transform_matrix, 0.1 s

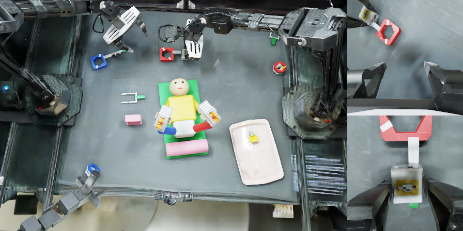R 214 -13 20, -3 24 -97, 100 6 -2, 35. L 222 171 75, 4 -41 -91, -63 70 -35, 71. Camera -292 25 909, 28 0 -96, 5 -100 1
right matrix: -0.055 0.998 -0.031 0.214 0.968 0.061 0.242 -0.013 0.244 -0.017 -0.970 0.020; gripper: 0.035
left matrix: -0.778 -0.627 0.043 0.222 -0.585 0.698 -0.413 0.171 0.229 -0.347 -0.909 0.075; gripper: 0.071

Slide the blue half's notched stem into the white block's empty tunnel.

right matrix: -0.041 0.999 -0.014 0.227 0.966 0.043 0.255 -0.015 0.256 -0.003 -0.967 0.025; gripper: 0.000
left matrix: -0.894 -0.446 0.036 0.208 -0.425 0.821 -0.380 0.192 0.140 -0.355 -0.924 0.069; gripper: 0.070
